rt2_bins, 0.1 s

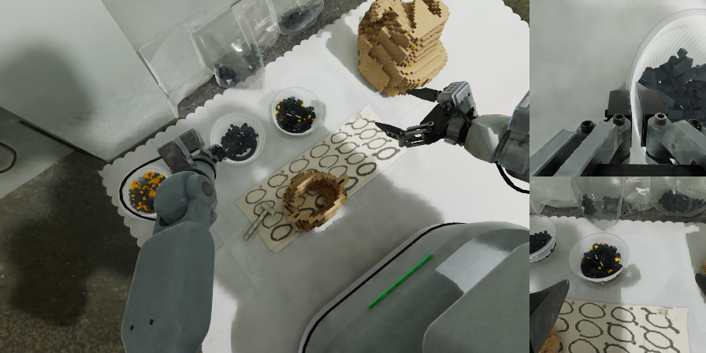R 309 -208 248, 81 12 -57, 14 -99 0, 101. L 524 122 70, 48 -36 -80, -20 -93 30, 5. Camera 244 164 790, 18 -13 -97, -60 -80 0

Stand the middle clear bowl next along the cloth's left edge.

0 128 128 128 128 128 128 0 121 137 128 128 128 130 255
